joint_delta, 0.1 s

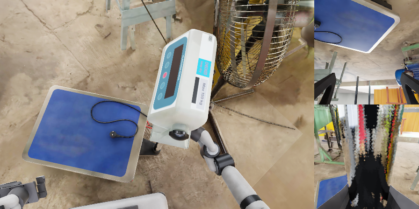R joints -61 103 -75 -120 84 -33 -40, 417 -245 600, 68 74 2, 74 -68 0, 34. L joints 51 76 111 -141 16 -67 -85, 279 253 507, 56 -2 -83, -3 100 -5, 89. Camera 111 -87 1440, 38 -14 -91, -17 -98 8

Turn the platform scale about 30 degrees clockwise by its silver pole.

R500525483491495496501466
